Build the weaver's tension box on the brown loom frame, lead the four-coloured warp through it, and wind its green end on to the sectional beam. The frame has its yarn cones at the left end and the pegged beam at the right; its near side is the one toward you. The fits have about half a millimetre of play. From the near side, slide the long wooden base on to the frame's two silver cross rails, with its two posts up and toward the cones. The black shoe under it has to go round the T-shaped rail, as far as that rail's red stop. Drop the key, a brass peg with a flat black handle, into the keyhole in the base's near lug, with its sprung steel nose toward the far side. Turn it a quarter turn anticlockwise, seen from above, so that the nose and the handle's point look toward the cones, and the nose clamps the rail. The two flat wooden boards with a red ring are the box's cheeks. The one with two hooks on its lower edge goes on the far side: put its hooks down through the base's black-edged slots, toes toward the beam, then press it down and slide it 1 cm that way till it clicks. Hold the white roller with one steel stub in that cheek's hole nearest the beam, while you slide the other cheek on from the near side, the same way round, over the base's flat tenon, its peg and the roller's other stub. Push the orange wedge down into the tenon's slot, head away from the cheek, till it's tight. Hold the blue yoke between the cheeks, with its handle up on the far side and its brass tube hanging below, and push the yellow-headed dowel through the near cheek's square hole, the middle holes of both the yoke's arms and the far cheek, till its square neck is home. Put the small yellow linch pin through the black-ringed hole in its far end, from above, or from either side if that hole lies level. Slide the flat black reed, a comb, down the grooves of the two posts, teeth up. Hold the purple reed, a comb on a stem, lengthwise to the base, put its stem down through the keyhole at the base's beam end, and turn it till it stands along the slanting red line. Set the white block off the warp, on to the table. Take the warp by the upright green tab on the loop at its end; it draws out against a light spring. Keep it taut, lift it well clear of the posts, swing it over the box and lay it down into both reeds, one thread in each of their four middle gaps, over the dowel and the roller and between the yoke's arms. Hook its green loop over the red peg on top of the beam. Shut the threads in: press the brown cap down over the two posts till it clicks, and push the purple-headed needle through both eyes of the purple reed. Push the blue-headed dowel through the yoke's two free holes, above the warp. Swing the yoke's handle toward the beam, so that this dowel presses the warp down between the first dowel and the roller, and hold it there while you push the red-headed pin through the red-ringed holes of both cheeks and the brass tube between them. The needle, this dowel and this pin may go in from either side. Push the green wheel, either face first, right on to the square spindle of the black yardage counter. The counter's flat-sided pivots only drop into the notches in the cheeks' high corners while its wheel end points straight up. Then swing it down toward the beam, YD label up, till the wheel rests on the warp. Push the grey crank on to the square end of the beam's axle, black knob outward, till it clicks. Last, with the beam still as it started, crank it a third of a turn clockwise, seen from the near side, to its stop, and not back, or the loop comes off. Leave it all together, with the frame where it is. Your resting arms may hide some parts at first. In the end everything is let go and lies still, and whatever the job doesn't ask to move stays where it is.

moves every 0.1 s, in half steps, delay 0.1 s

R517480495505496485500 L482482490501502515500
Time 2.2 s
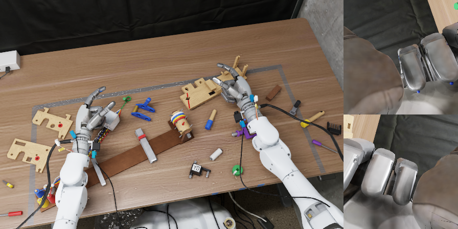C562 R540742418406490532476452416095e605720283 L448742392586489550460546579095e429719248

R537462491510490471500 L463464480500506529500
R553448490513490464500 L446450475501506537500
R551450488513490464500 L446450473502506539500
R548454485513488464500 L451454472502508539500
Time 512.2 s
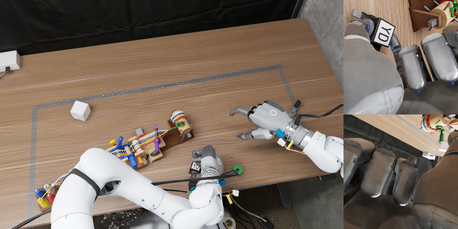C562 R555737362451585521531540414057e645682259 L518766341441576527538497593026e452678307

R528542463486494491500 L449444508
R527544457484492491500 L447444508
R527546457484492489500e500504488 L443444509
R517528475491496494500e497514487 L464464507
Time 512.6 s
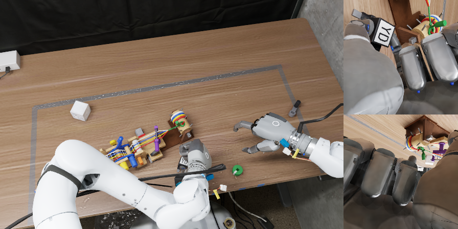C562 R560746353457590509539527412057e646682257 L508755341441576527538497593026e442668307

R514528480491496496500 L462466507
R516540473487492491500 L452460505
R520554463484490489500 L439452508
R511534476489494494500e496514499 L462466507
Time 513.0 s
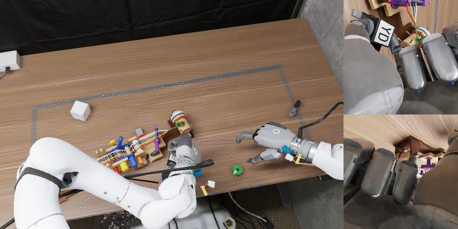C562 R563754347461592499544518412057e645683257 L499748342441576527538497592026e432660304

R505536485489496494500e493522507 L460468506
R498544487487494493500 L448464506e449446471
R499556484486492491500 L433456509e439436459
R500536492491494494500e491522516 L457468510
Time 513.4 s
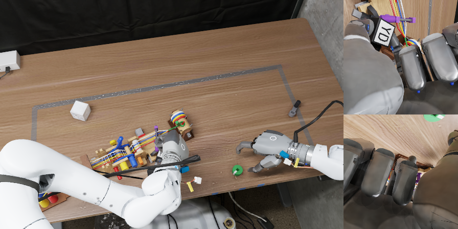C562 R564764343467594489549506413057e644685260 L490742343441576527538497592026e422653299

R495528497e487534505 L457472510
R489530504500498500500 L445470507
R488540500496498499500 L429462510
R491522502 L455472509
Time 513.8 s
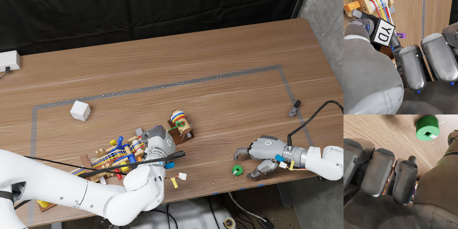C562 R563771342469594485551503414057e642689262 L479737344441576527538497592026e413645290

R495506505 L455476511
R499496506 L445476509
R499496504 L426470512
Re497508493 L451476510
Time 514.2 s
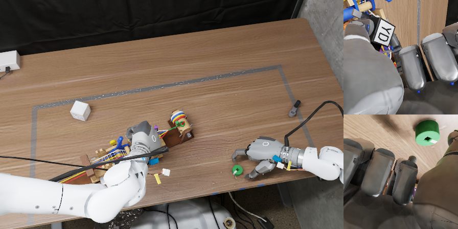C562 R563772342469594484551502414057e641691263 L469733345441576527539497592026e404640277

Re497508493 L451478512
R499496504 L440480512
R501498504 L423478517
L450482514
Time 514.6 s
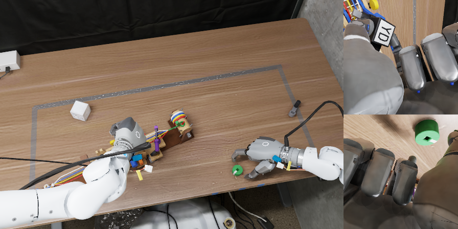C562 R563772342469594484551502414057e641692262 L458730347441576527539497592026e398638264

L448486514
L440488514
L421486519
L448486516
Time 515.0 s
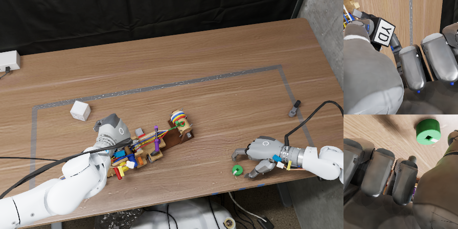C562 R563772342469594485551503414057e641692262 L447729349441576527539497592026e395639252

L450490516
L448496516
L441496519
L452494517e499528467
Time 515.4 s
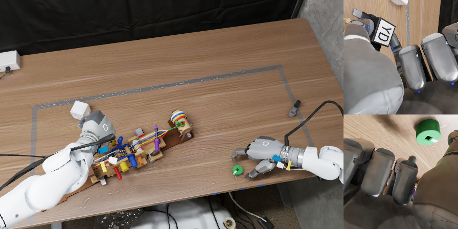C562 R563772342469594485551503414057e641692262 L437729351441576527538497592026e394642243

L471494511e500524478
L478494510
L480498510
L477496512
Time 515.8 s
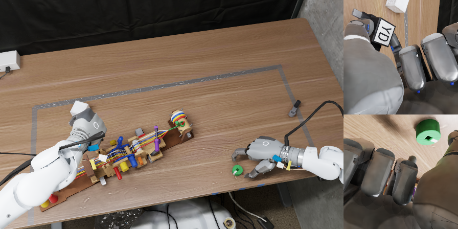C562 R563772342469594485551503414057e641692262 L432729353441576527538497592026e394645240

L480498508
L482498507
L484498507
L484498507
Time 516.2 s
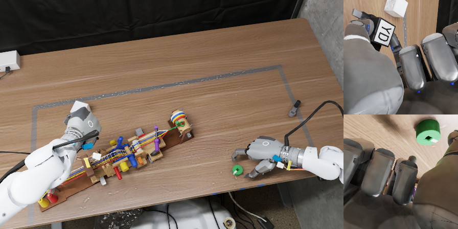C562 R563772342469594485551503414057e641692262 L429729354441576527538497593026e394646239

L484498507
L491498504
L497496504
L500496502
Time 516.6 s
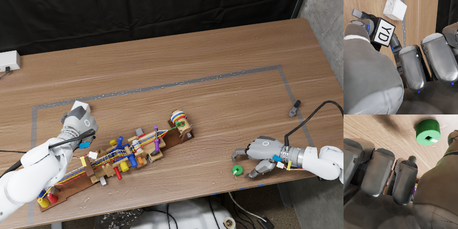C562 R563772342469594485551503414057e641692262 L427729354441576527538497593026e394646238

hold
hold
hold
R496514499502510500493
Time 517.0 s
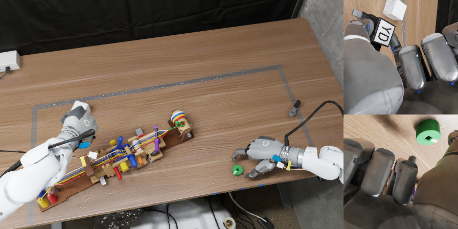C562 R563772342469594485551503414057e641693261 L427729354441576527538497593026e394646238

R494524499502518500493
R492526490500518502500
R494520491498510502500
R495516493
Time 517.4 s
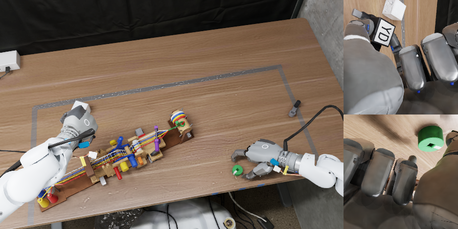C562 R562777342468594489542503409053e640695257 L427729355441576527538496593026e394646238

R497516495
R495516497
R494510499
R496508499500500500491
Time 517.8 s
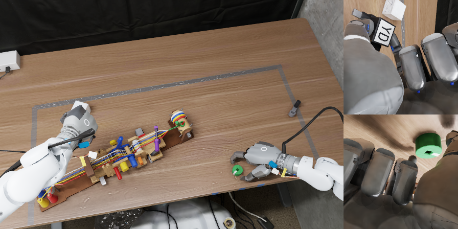C562 R561779342468594488541503409053e640696257 L427729355441576527538496593026e394646238

R498508500500500500491
R496508499
R496506499
R496502499500500502460
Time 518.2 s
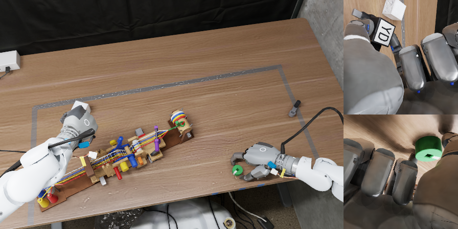C562 R561781342468594488541503409043e639697257 L427729355441576527538496593026e394646238

R498500498500500500460
R500502498500500500470
R498502498500500500470
R500500498500500500470
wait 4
R500472500 L524496505493494486490
R500442500 L547490510487488473490
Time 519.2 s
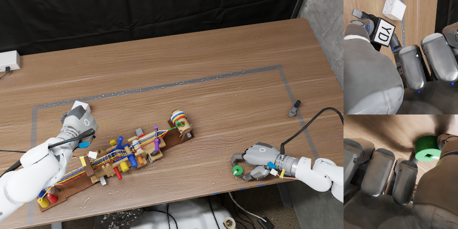C562 R561779341468594488541503409033e640695256 L429729354444580523535497594026e395644240

R491424502517494497490 L553480519489488471490
R486426499530490494490 L553482519489488471490
R487452495521494496490 L532490513493494484490
R480454496517496497490 L524490511496496489490
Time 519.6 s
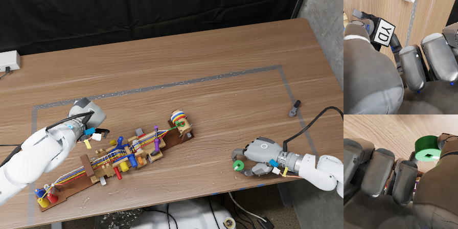C562 R559766342471596500546514412033e643690252 L439726357459590514527498596026e395638248

R470446498519494496490 L533492509493492482490
R460430498523492497490 L538490512492492480490
R459432500523494497490 L536490513491492482490e510472533
R457434499521494498490 L534490511491492482490e510472531
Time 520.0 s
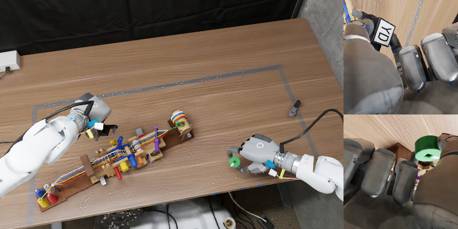C562 R552755342474596513550525417033e643689248 L446725358472596505521501598026e396635252

R455434499519494498490 L534490511491492482490
R471456500513496498490 L521492508496496489490
R469458502513496498490 L523492509496496489490
R464450505515496497490 L531494506491492482490
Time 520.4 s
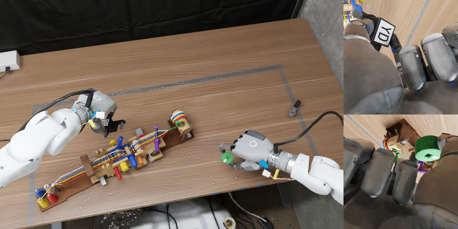C562 R546746342475594522553532421033e643689246 L452723359483599499516504599026e397632256

R453436503519494498490 L536492511492492480490
R467454503515496499490 L523494509496496489490
R465456503513496498490 L525494507496496489490
R460450506515496497490 L535494507491494482490e508490520
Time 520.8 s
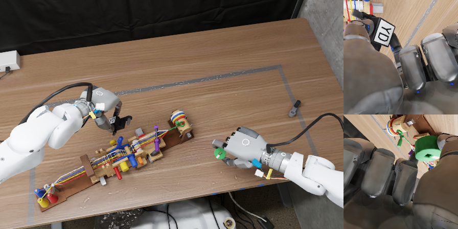C562 R539736343477592531556539426033e643690248 L457721361495600494512507599026e398631259

R448438504519494498490 L539492510492492480490e507492524
R465458501513494498490 L521496506496496489490
R463460501513494498490 L524496505494496489490
R458454506515496497490 L533494507491492482490
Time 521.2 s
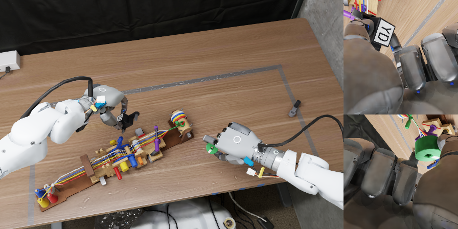C562 R531727344477589539559545433033e643690252 L463720362507599489508511599026e399631262

R446440503519494498490 L539492510492492480490
R463458503513494498490 L525496505494496489490
R462460505513494498490 L525496505494496489490
R457454510517494495490 L535494507493494482490
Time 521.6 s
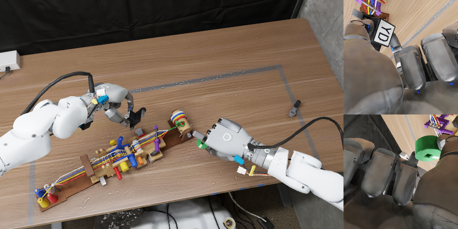C562 R524718345478585547561550439033e642689259 L469718363519597485504515599026e399632265

R445442507521492496490 L539494508492494480490
R460460504513494498490 L526498503494496489490
R462462509515494497490 L525496505494496489490
R454454515521494496490e479520555 L535492507491492482490
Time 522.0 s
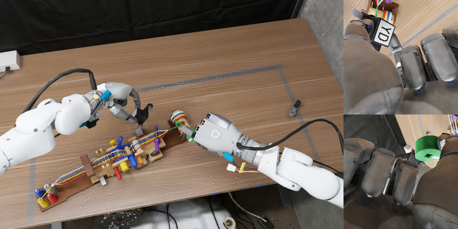C562 R516710347478580556565555447033e641689269 L475717365531593481502519598026e400633267

R444444515525492497490e469530563 L541492508492492478490
R460460506515494499490 L525498505495496487490
R460464514519492498490 L532498504493494484490
R456462528527490495490 L545490507488490477490
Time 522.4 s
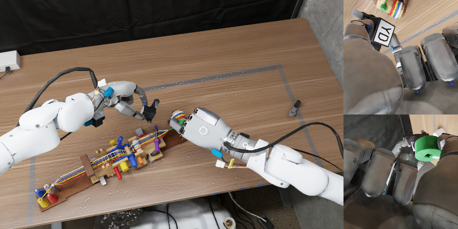C562 R507702350478572566569560459033e637693278 L481715366544587479499524597026e401635270

R463470521521492496490 L538494506491494482490
R474482525521492496490 L537496508493494482490e501522515
R481492533526492495490 L544494507490492478490
R486500530521494496490 L540494504492492480490
